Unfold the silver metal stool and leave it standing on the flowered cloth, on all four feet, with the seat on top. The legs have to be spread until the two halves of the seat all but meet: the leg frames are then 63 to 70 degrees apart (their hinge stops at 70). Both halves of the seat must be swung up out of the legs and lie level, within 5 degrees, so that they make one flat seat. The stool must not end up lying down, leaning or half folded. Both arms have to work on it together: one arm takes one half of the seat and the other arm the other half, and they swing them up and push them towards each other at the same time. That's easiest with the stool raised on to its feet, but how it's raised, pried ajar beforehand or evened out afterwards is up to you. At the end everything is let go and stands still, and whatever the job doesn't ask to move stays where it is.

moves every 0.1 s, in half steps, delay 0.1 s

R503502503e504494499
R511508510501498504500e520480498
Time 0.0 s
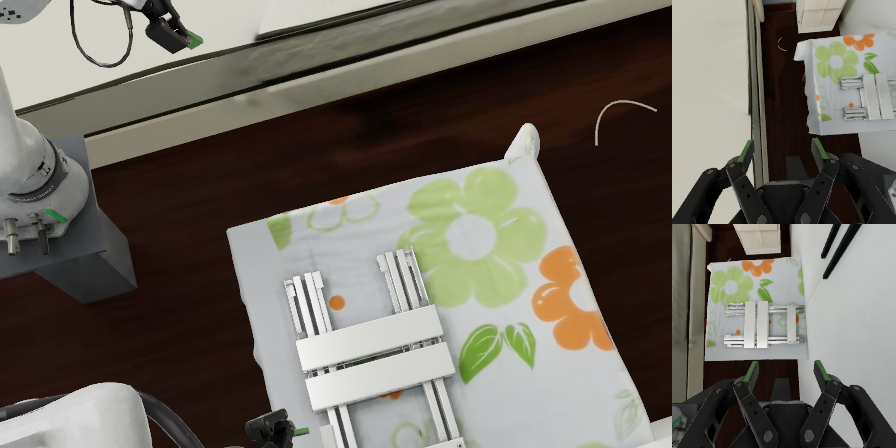C573 R495766252545589512526500403090e347718228 L452764413546588512523502403091e311719360

R524518523504498508500e541460497
R542532539506496513500e573434497
R559546556509494518500e606412498
R576560568509494524500e642394504
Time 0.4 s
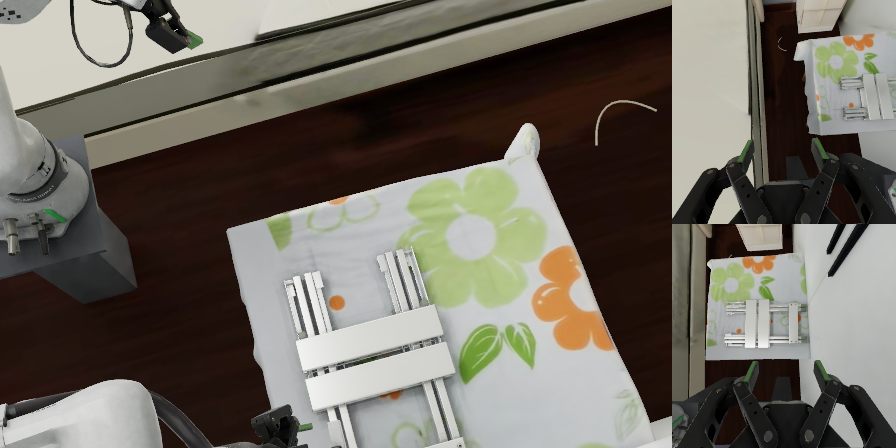C573 R496769254542590513527502404090e352715228 L452764413546588512523502403091e311719360

R590576577507494528500e674384515
R598596584506496532500e704386527
R603618590504498533500e726396543
R602638592501500534500e740416558
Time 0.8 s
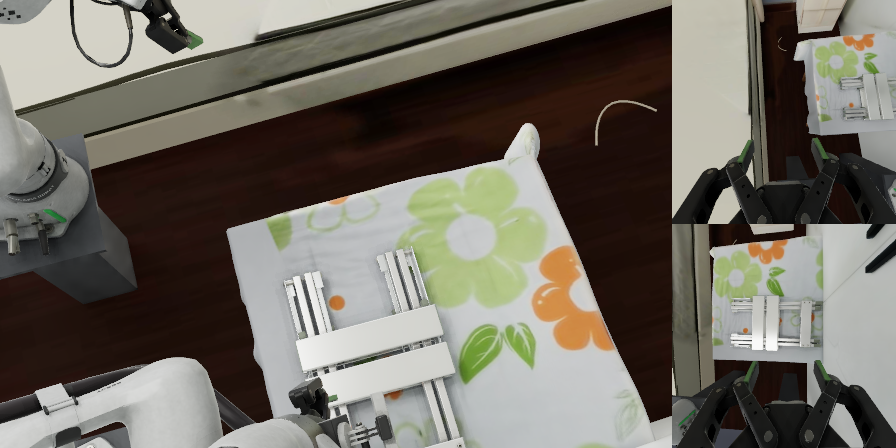C573 R505781265530594518529508405090e371702229 L452764413546588512523502403091e311719360

R596656592499502534500e746438573
R586668588495502532500e743464587
R576678581494504532500e731490597
R564678572491504527500e715514602
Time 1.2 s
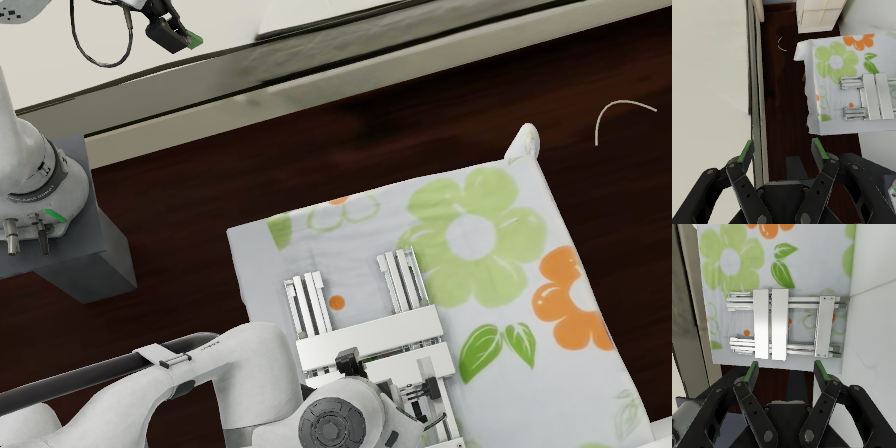C573 R515804278514598517529512405090e401693238 L452764413546588512523502403091e311719360

R553674562490504524500e692532601
R541660554489504520500e664542596
R533638545490504516500e634548584
R528608535492504510500e601544570
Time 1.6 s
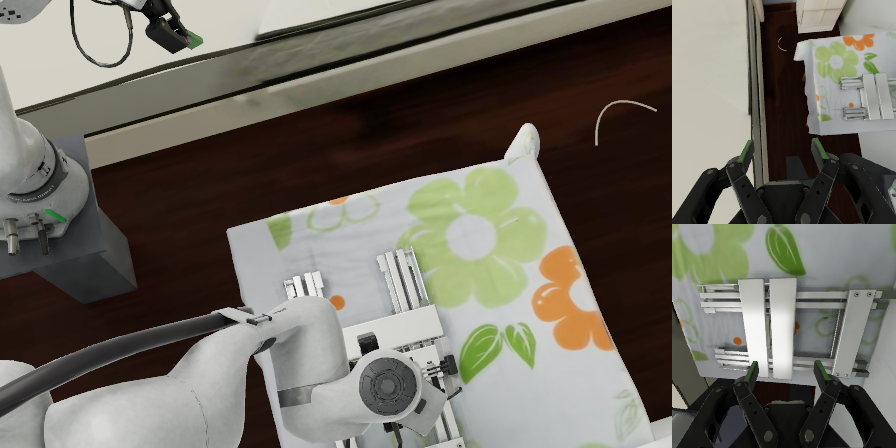C573 R518831286501599511527511404090e427695251 L452764413546588512523502403091e311719360

R526570524496504505500e566534550
R523534514e537520529
R520508509
R519494506
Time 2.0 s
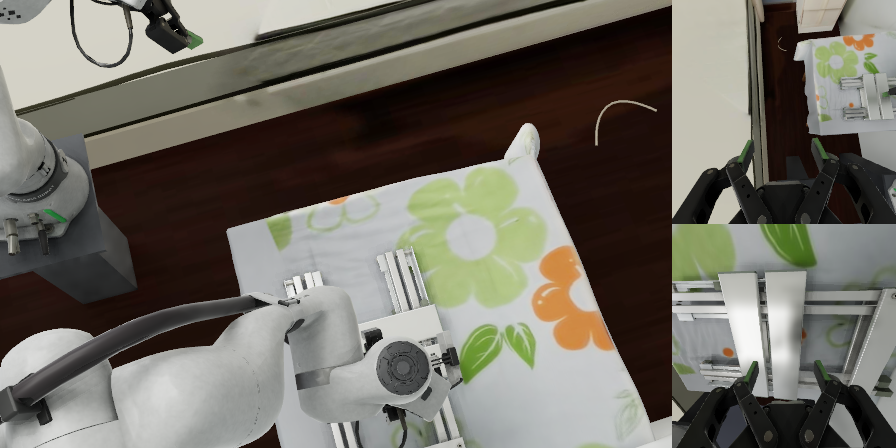C573 R520843289497600508526509404090e438700258 L452764413546588512523502403091e311719360

R515490507
R513490506
R509494505
R503496503
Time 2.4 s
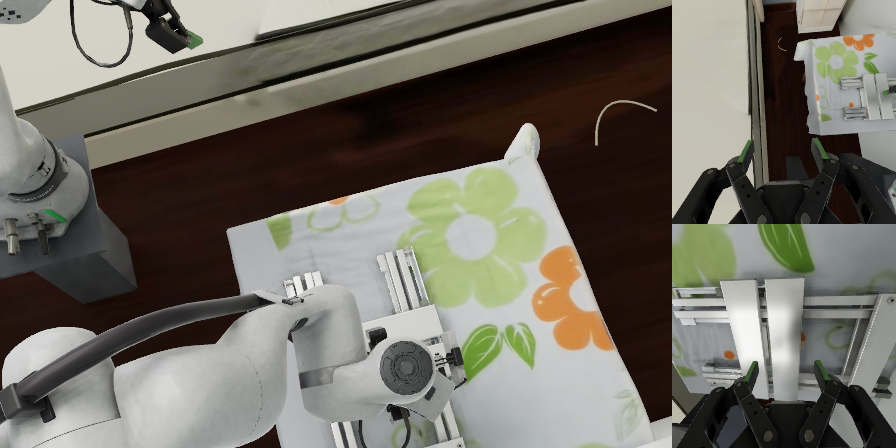C573 R521842289498600509525509404090e438700259 L452764413546588512523502403091e311719360

hold
hold
hold
R494516498497500501475
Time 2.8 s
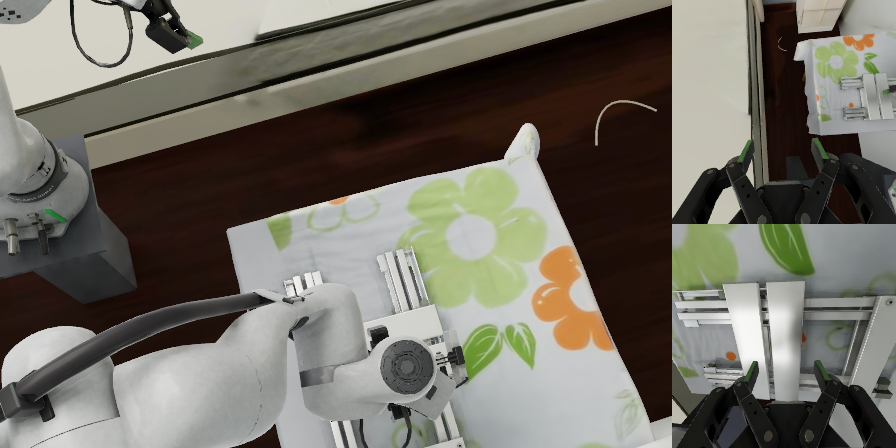C573 R522842290498600509524509403090e438700259 L452764413546588512523502403091e311719360

R490528499497502501475
R490530499497502501479
R494534500497502501489
R496532499
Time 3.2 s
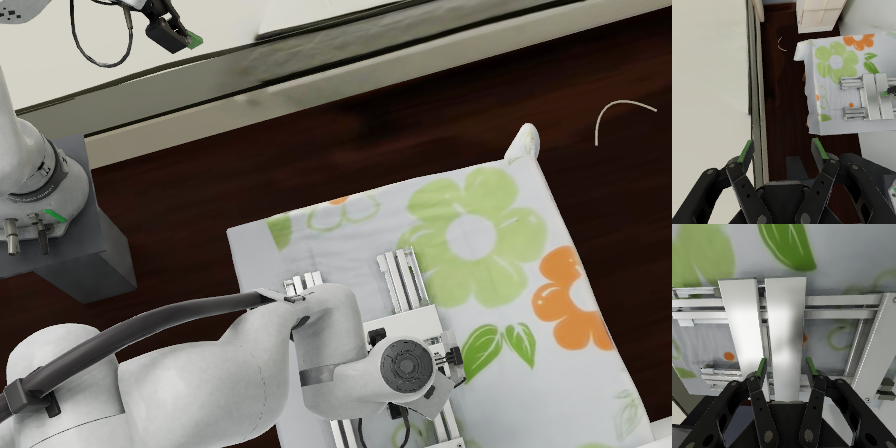C573 R521844289497600508524509403066e440701260 L452764413546588512523502403091e311719360

R497530501
R499524502
R501522504
R501522504
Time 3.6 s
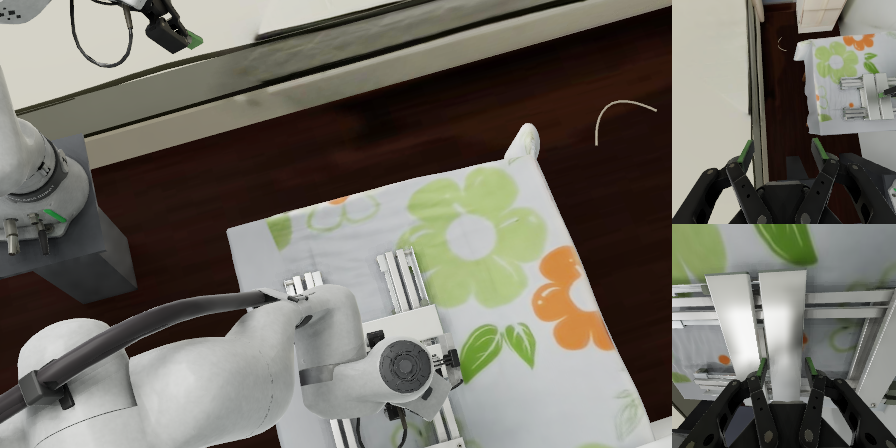C573 R520848289497600507523508403065e442702262 L452764413546588512523502403091e311719360

R503520505
R503516505
R503512505
R503508505503498499493
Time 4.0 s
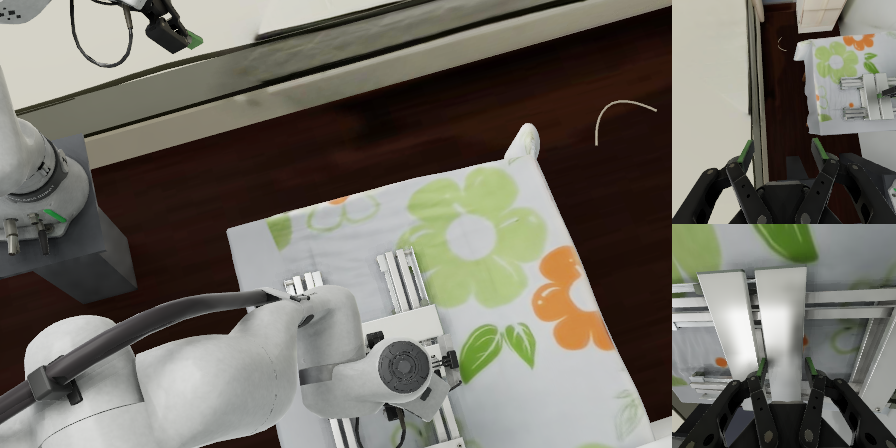C573 R520850289497600507523508403065e443703262 L452764413546588512523502403091e311719360

R502506507503498499493
R503506505
R502506501
R502504501500500500460
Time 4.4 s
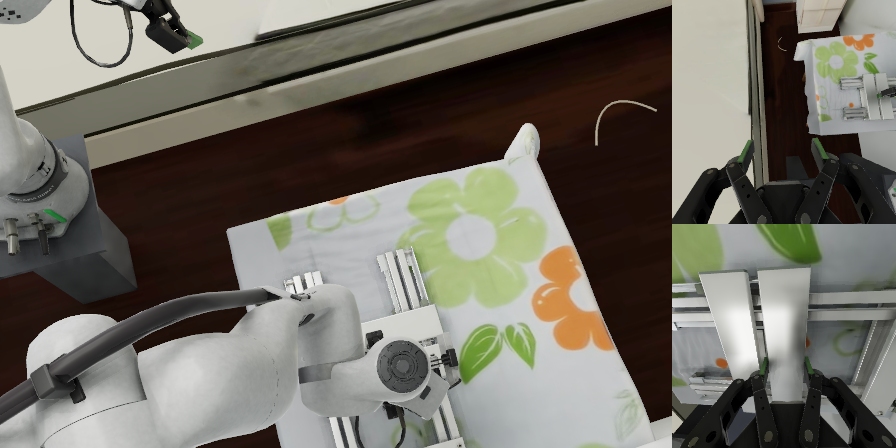C573 R520851290497600508524508403058e443704263 L452764413546588512523502403091e311719360

R500502500500500500460
R501500498500500500460
R501498498500500500460
R501498498500500500460
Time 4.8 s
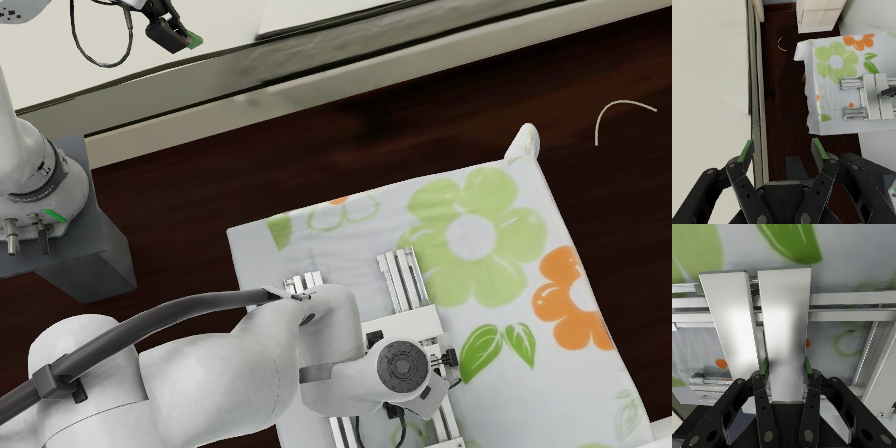C573 R520851290497600508524508403056e443704263 L452764413546588512523502403091e311719360

hold
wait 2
R501494498 L511508504496502501475
R498488499 L525516508494502500475
R498476499 L548530514485504501478
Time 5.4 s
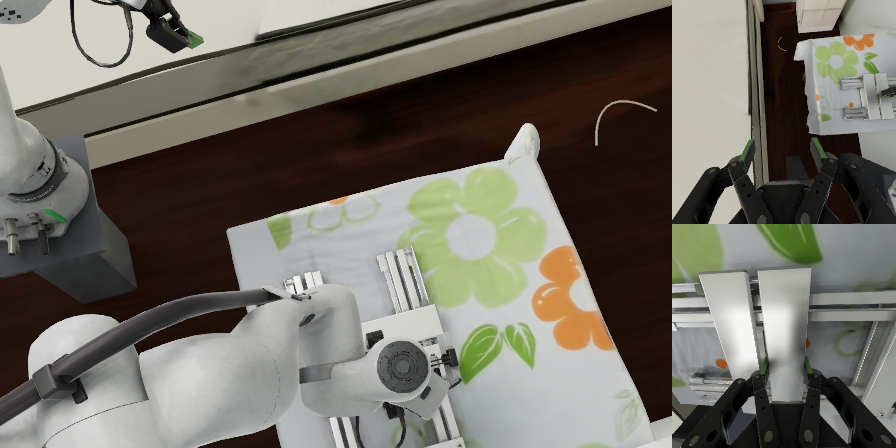C573 R520851290497600508524508403056e443704263 L452764413546588512523501403084e312718360

R499462502 L570542517478508501488
R499448502502500501490 L585548518474510502500
R500424513509500503490 L595548519472510503500
R499400521517500506490 L600546521470510502500
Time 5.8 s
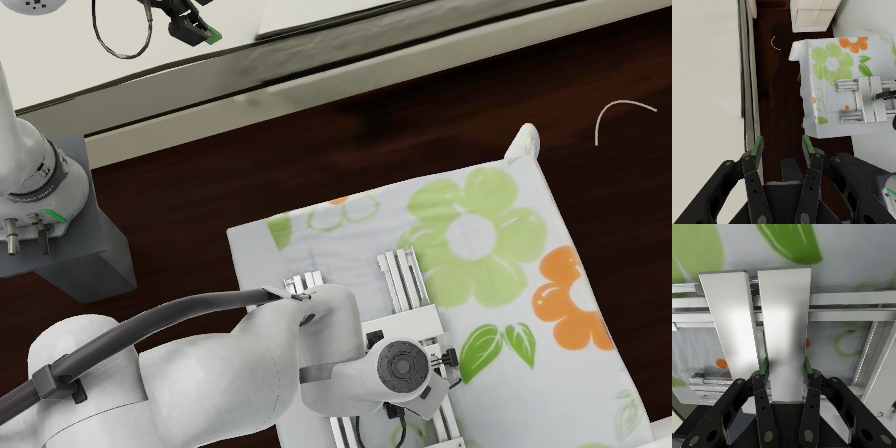C573 R521851290497600508524509403056e443703262 L459771415546589504521493402066e319711367

R499382529523502506490 L602544522470510502500
R495376539529502508490 L604546523469510504500
R493376546532502506490 L605546521467512504500
R492380550532500506490 L603544520469512504500
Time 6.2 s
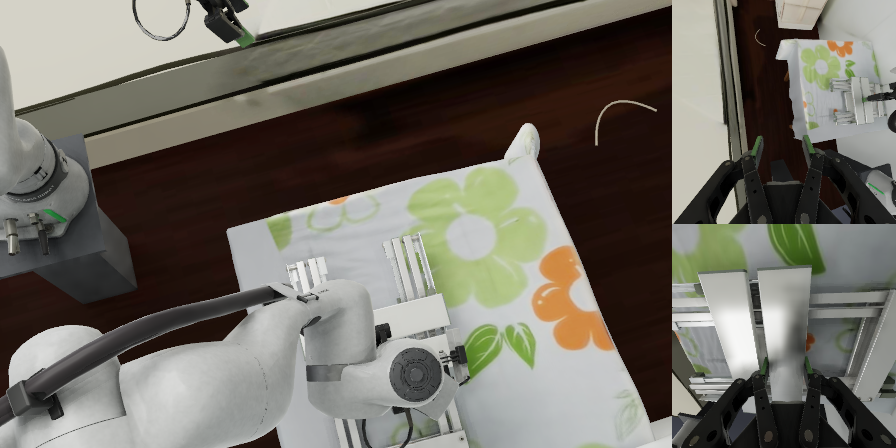C573 R522841294495598517522518404056e439701259 L471779417545588487517477404067e334700379

R491386556533500507490 L604544518467512504500
R491390563535502508490 L605544514465512503500
R493402559533502507490 L591538512470512502500
R493402565535500508490 L589536507469512504500
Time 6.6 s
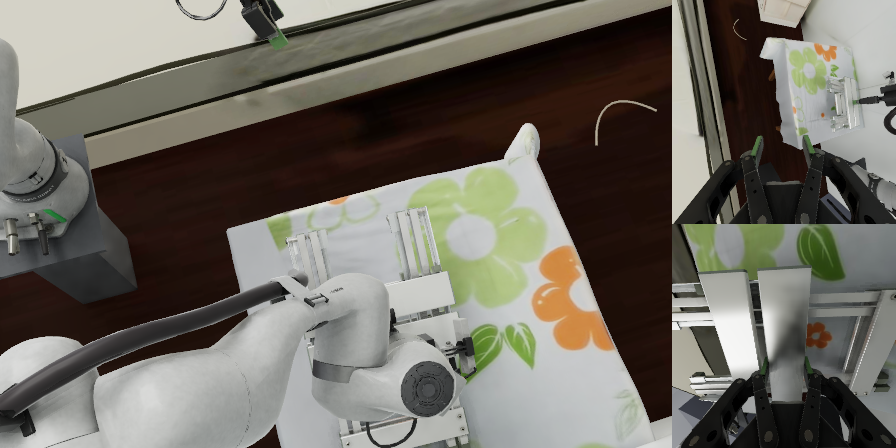C573 R522830302492594532520533408056e435698256 L484786418544584469512461409067e353695389

R493400571537500508490 L586534502465514503500
R491408563533500507490 L576526500470512502500
R492404567533502507490 L576526500470514502500
R492402573536502506490 L576526494467514504500
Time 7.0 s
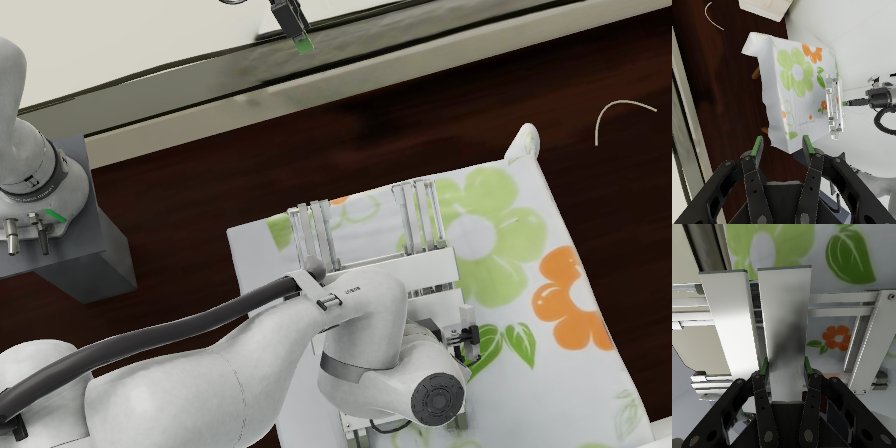C573 R522822311489588546518547413056e434698255 L493792417541578453508445417067e372693391

R493408565533500507490 L567522495472512501500
R491404569536500506490 L566526493472512503500
R494402574540500507490 L566526485468514502500
R493410563533500507490 L554520489472512501500
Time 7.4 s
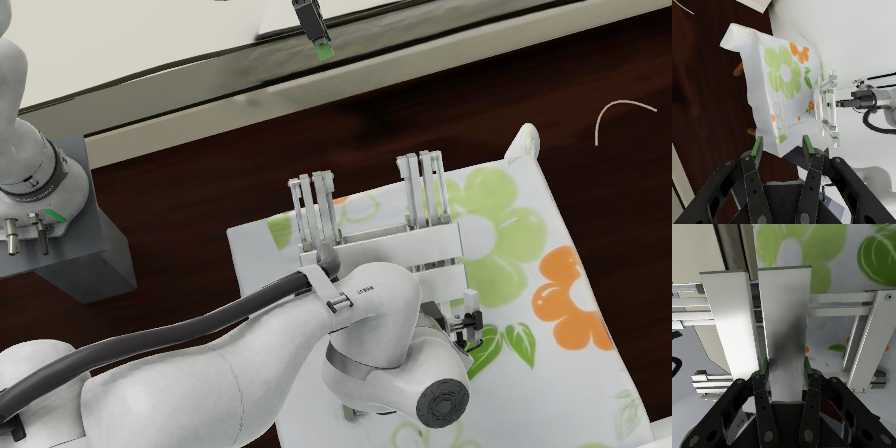C573 R522815320488580558515559421056e434698255 L501795414538569438505432427067e392696389

R493408570537500508490 L553522486468514502500
R496408575540502507490 L554520478463514502500
R497418560533500507490 L544512481470512500500
R500420563536500506490 L545516473468512500500
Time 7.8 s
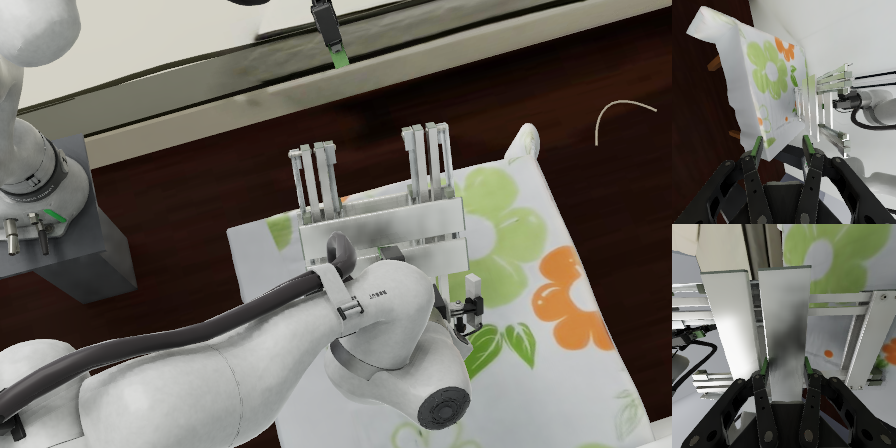C573 R522808330487570570512571431056e434698256 L507799410533558425502420440067e408702389

R502418568542500508490 L546512463462514500500
R502418575547500510490 L546508450454516499500
R504420575550500508490 L546510446451518500500
R507428568550500508490 L541510440451518500500
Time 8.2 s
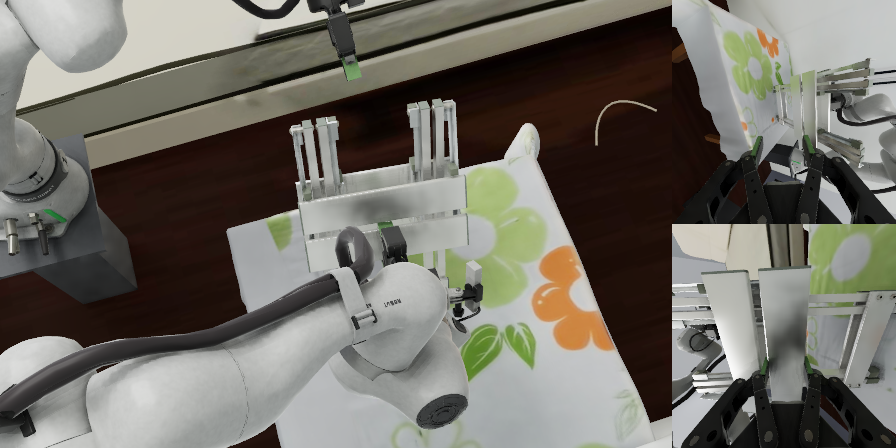C573 R522803339486556581509583444056e436699257 L512801403528542414500410456067e419710392

R507432561552500509490 L538508437451518500500
R509440549552500507490 L536502432449516502500
R510446539552500507490 L533496429449516502500
R510454527552500507490 L530492424449516502500
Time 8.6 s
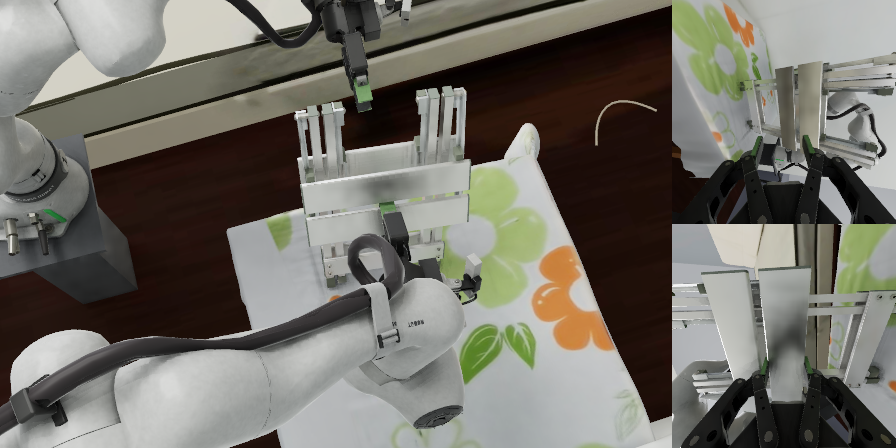C573 R522800348486537592505593463056e442702258 L516803392521519404498402480067e429720396

R509462516552500507490 L528490423448516504500
R507464511540500505490 L522488448463512502500
R505472504534498505490 L519488456476508502500
R501478503528498503490 L517484463485504501500
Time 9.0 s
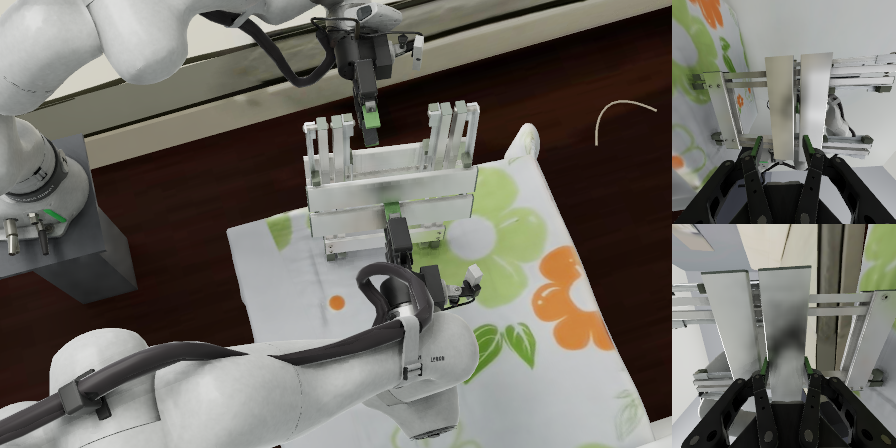C573 R523800349488518598502598483056e448706259 L519804379514498401498400502067e435728398

R499482502525498502490 L517478463489504502500
R497486501522496503490 L514478465491502501500
R497488501518496502490 L513482467491502501500
R497488501516496501490 L513484473493500502500
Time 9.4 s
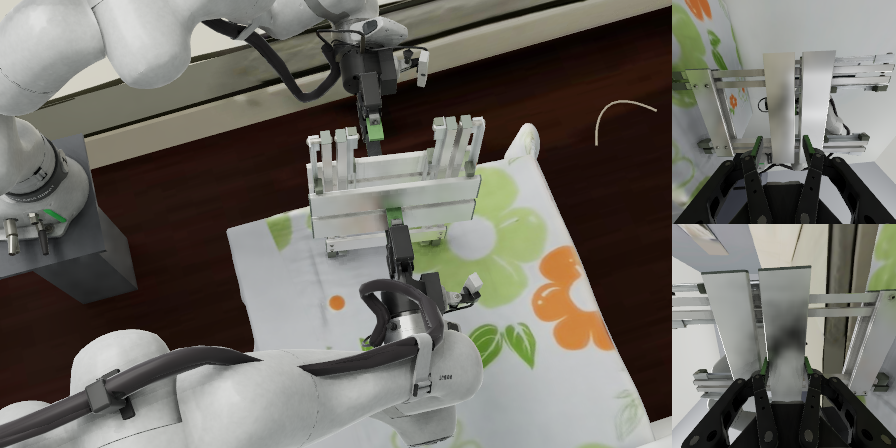C573 R524801348488508599501600492056e452708259 L520804374512494401498400506067e436730397

R497490503512496502490 L512486477
R498494506508496501490 L511490479
R497496508506496500490 L510492478
R496500505506498500490 L510492478
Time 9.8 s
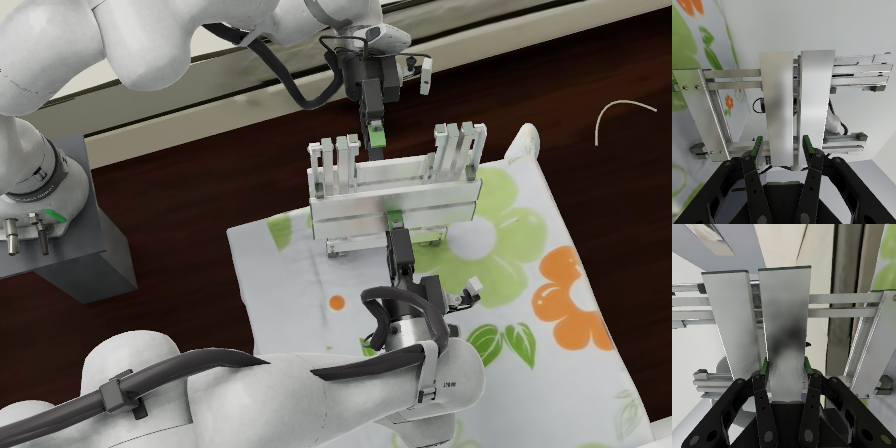C573 R524801348488505599501600495056e454710259 L520803370511492401497400508067e436730396

R496502505 L510492476
R497502503 L510492482
R497502501 L509492486
L509490492
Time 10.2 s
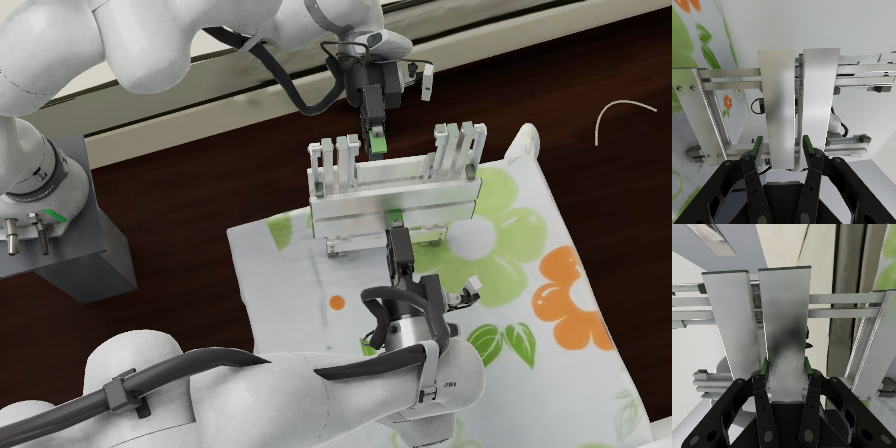C573 R524801349488503599501600497056e455710259 L521803368510491401497400508067e436730396

L508490494
L508490494
R497500503 L508490494
R497500503 L506490496
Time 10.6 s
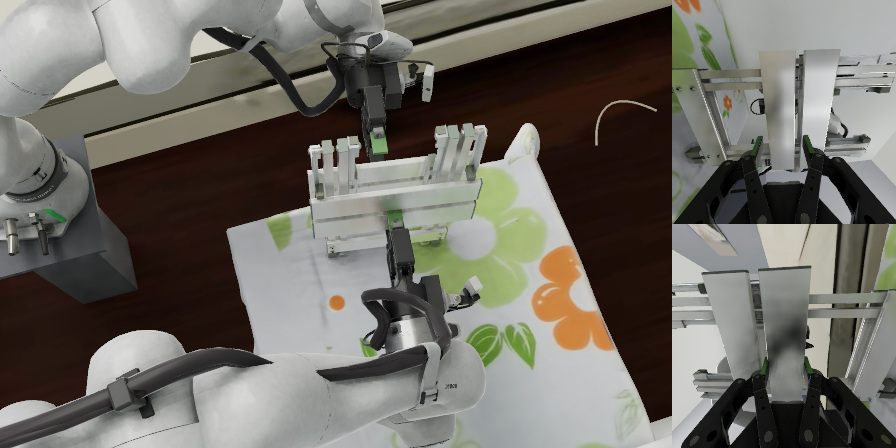C573 R524801348488502599500600498056e455710259 L521803368511491401498400509067e436730395

R496500501 L503490497
L501492498
L498494499
hold
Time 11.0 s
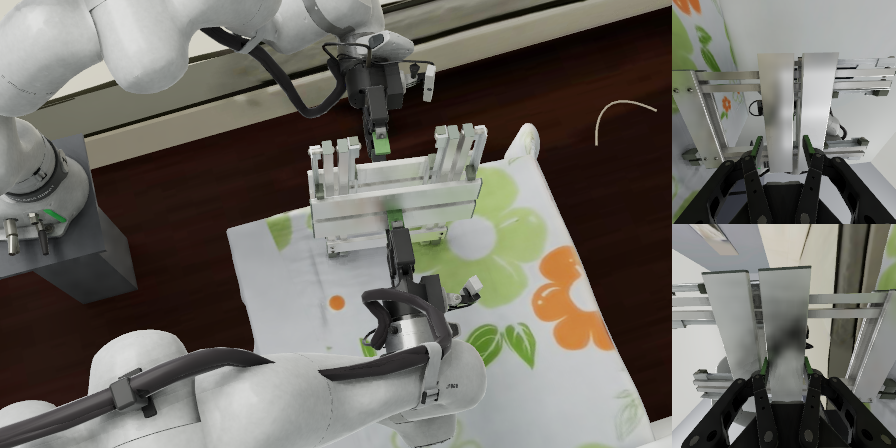C573 R524801349488502599500600498056e456711259 L522802367512491401499400509067e436729395

hold
hold
hold
hold
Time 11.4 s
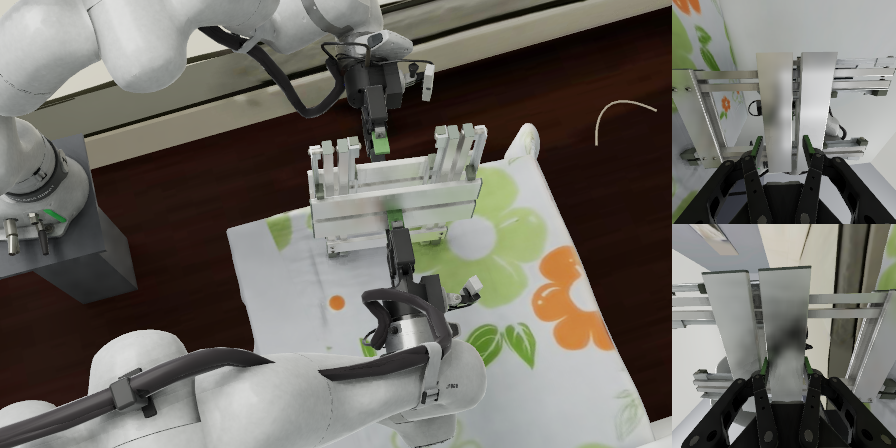C573 R524801349488502599500600498056e456711259 L522801367513491401499400509067e436728395

hold
L507510485494502498500
L512518470491502497500
L514520458487502496500
L515520456489502496500
L512518466491500495500
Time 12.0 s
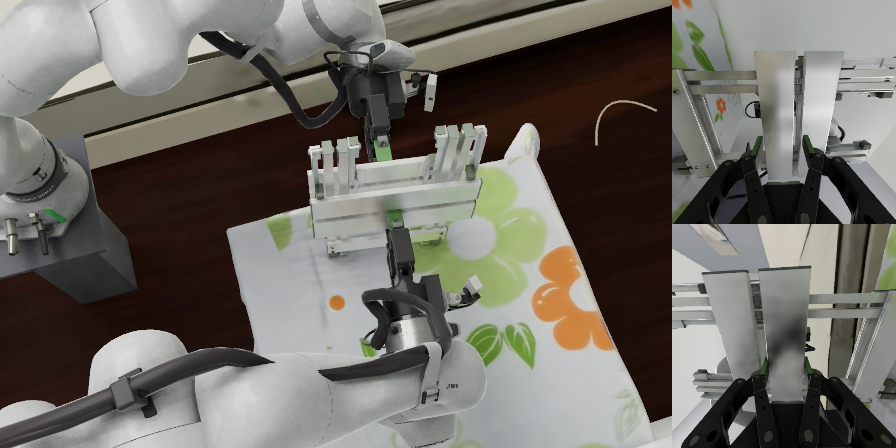C573 R524801349488502599500600498056e456711259 L523802362512487402499401513067e436729395

L511512474496500494500
L509508480497500495500
L506506483
L505506485
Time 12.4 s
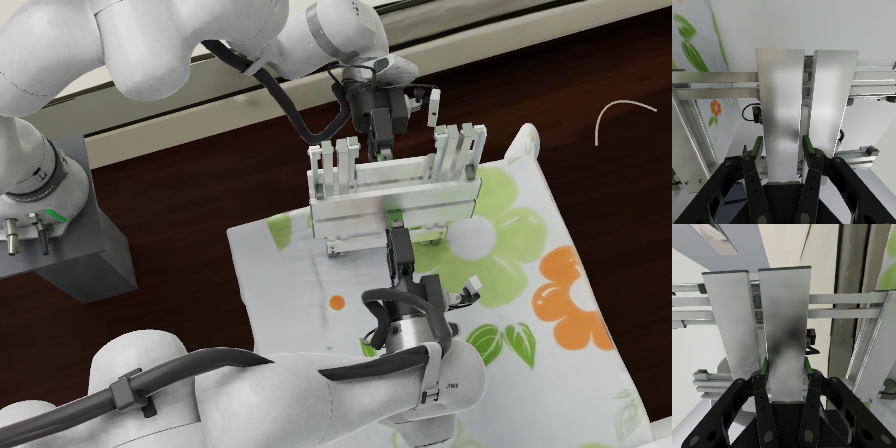C573 R524801349487502599501600498056e456711259 L524802358512484402499401516067e437731394

L503506484
L505502480
L503502484
L503500486498500493500
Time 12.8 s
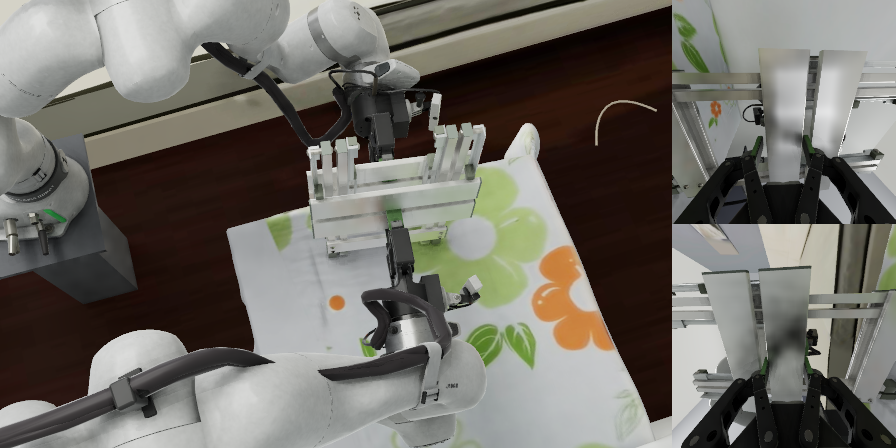C573 R524801349487502599501600498056e456711259 L524803356512484402499401516067e438731393

L502498488498500493500
L501496490498500493493
L501496490497502495493
L501496492499502496495
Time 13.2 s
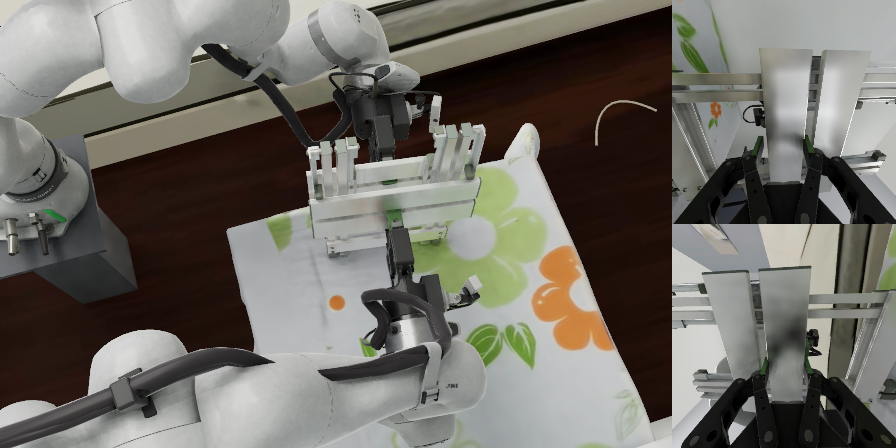C573 R524801349487502599501600499056e456711259 L524803355512484402499401516062e438731393

L499502491
L498502493499502496460
L498502493501502498460
L497502495501502498460
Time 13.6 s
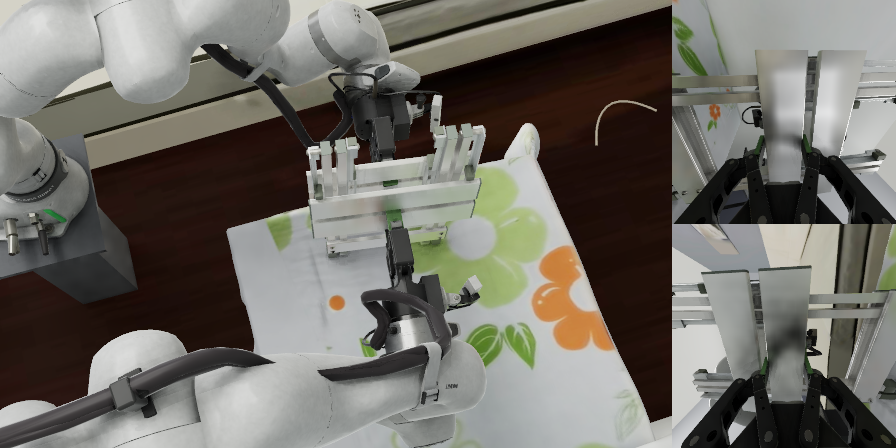C573 R524801349487502599501600499056e456711259 L525802355513483402497401516058e438731393

L497506495500502500460
L497506495500502500460
L497506495500502500460
L497506495
